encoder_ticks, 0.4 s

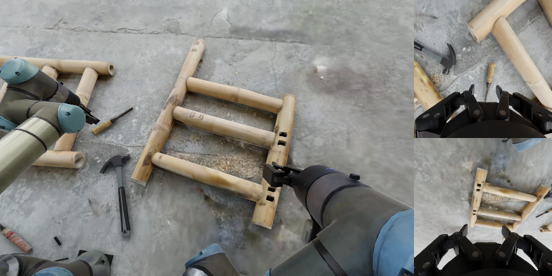R joints 44 -127 111 -94 -70 -42, 372 -335 408, 47 2 -88, -1 100 2, 87. L joints 88 -77 104 -122 -92 37, 571 376 150, 9 -3 -100, 62 78 3, 59. Camera 250 -186 857, 36 10 -93, 12 -99 -6
2548,606,3313,974,1255,1573,87,3047,1168,3226,664,997,2468,59

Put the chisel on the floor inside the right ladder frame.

2548,606,3313,974,1255,1573,87,3047,1307,3182,625,1019,2568,54
